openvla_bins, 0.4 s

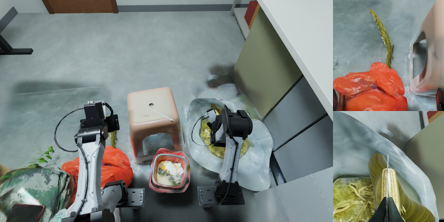R 317 34 1097, 19 -51 84, 77 -46 -45, 1. L -290 50 769, -29 -11 95, 95 -15 28, 97. Camera 1297, 0 -55 -84

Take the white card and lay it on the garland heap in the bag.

135 141 142 127 121 101 0 92 136 119 123 124 103 255
